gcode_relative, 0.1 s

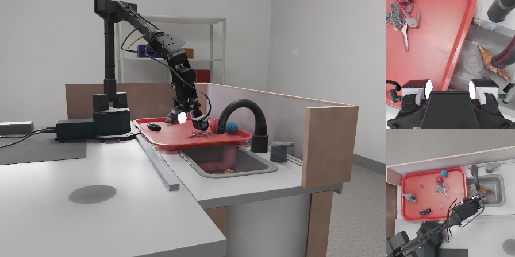R 184 -216 79, 27 14 -95, 37 -93 -4, 53. Camera -30 -948 221, 28 94 -20, 96 -29 1

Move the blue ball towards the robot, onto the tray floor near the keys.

G91 G1 X8.6 Y13.9 Z1.5 A-0.4 B0.7 C-2.5 S53.8
